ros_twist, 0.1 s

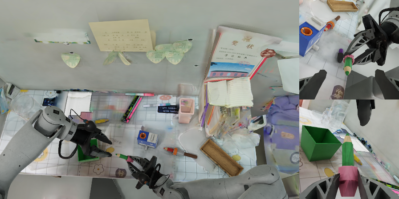R 281 71 122, 59 77 -25, 77 -45 46, 24. L 309 147 188, -21 -78 -59, -85 -15 50, 70. Camera 66 -32 1227, 41 2 -91, 4 -100 -1

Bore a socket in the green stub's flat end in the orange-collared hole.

right_twist: {linear: {x: 0.001, y: -0.005, z: 0.024}, angular: {x: 0.14, y: -0.11, z: -0.06}}
right_gripper: {position: 0.008}
left_twist: {linear: {x: -0.006, y: -0.016, z: -0.002}, angular: {x: -0.05, y: 0.05, z: 0.03}}
left_gripper: {position: 0.070}
